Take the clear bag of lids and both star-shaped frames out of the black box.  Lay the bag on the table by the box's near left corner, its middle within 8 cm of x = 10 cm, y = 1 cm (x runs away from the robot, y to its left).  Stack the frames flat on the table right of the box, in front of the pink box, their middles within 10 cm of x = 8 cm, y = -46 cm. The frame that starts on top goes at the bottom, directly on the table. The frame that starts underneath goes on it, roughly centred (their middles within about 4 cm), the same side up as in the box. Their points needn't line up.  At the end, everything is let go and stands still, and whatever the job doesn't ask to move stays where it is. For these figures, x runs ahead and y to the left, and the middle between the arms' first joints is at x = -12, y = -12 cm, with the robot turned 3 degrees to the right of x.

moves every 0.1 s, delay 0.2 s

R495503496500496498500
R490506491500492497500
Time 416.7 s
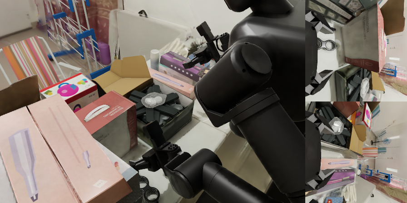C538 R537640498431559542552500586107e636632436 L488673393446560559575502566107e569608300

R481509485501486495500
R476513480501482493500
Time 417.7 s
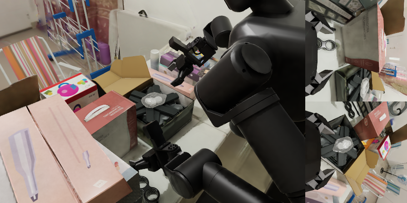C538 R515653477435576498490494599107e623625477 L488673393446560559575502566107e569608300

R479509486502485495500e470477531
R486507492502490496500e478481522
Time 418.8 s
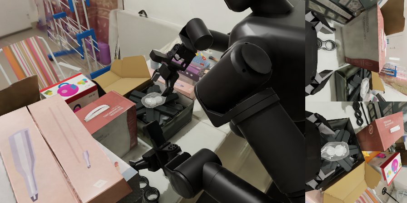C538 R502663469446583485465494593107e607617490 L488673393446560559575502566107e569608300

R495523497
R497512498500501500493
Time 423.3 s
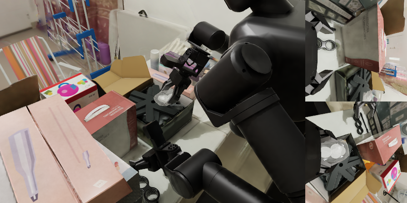C538 R515658452446583484467496594067e613624482 L488673393446560559575502566107e569608300

R541511453497500500490
R531521450
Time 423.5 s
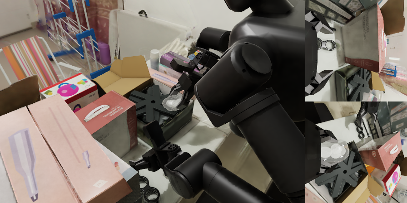C538 R524659444446582484467497594066e620625478 L488673393446560559575502566107e569608300

R521530449e516499493
R505539452e498502496
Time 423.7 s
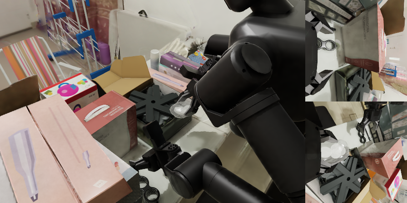C538 R530662435445582484468498595066e627626473 L488673393446560559575502566107e569608300

R493545459499499498490
R483545462
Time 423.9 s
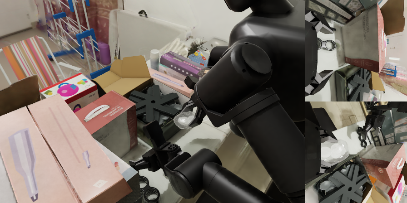C538 R533668425445582483468499595066e629627471 L488673393446560559575502566107e569608300

R481545463
R481543468
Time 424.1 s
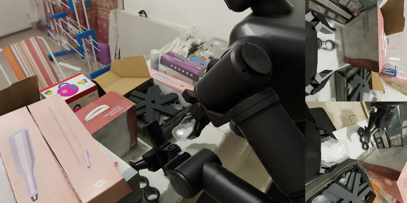C538 R530677418445582483468499595066e626629469 L488673393446560559575502566107e569608300

R483540473
R487533481
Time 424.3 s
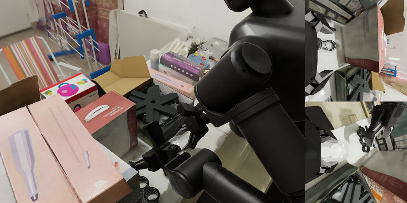C538 R526687411445582482468499595066e621631465 L488673393446560559575502566107e569608300

R490526486
R492520491
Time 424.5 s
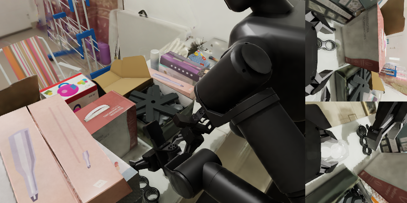C538 R523693407445582482468500595066e618633462 L488673393446560559575502566107e569608300

R493517492
R496510495
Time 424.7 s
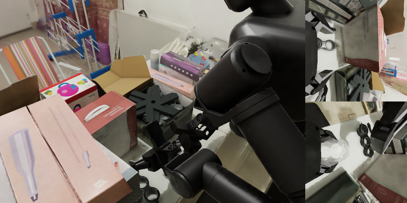C538 R520699404446582482468500595066e615634460 L488673393446560559575502566107e569608300

R499503498
hold
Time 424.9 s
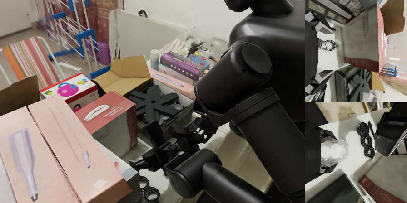C538 R519702403446582482468500595066e613634459 L488673393446560559575502566107e569608300

hold
R500500499500500500529
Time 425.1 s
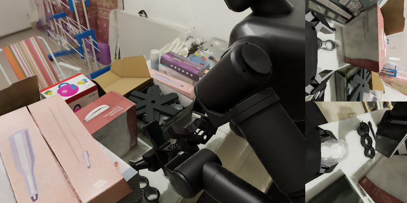C538 R519703403446582482468500595066e613634459 L488673393446560559575502566107e569608300

R500500499500500500529
R500500499500500500522
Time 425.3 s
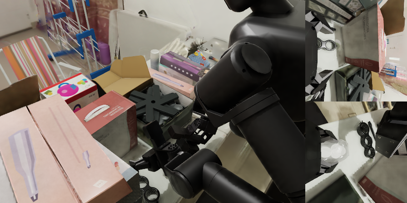C538 R519703403446582482468500595069e613634459 L488673393446560559575502566107e569608300

R500500499500500500506
hold
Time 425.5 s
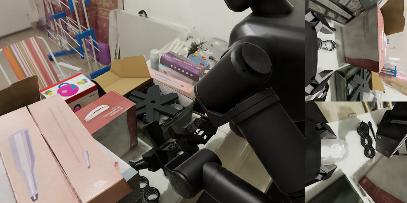C538 R519703403446582482468500595091e613634458 L488673393446560559575502566107e569608300

hold
hold
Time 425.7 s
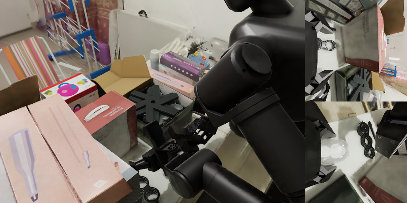C538 R519703403446582482468500595095e613634459 L488673393446560559575502566107e569608300

hold
R504490503
R508481507
R513465515
R518455521500499500500
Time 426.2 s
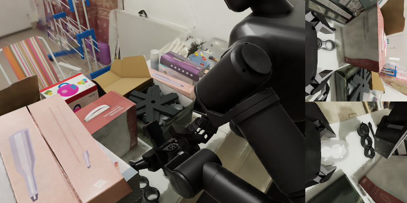C538 R520700403446582482468500595095e614634459 L488673393446560559575502566107e569608300

R517450529501499498500
R515449535502499497500
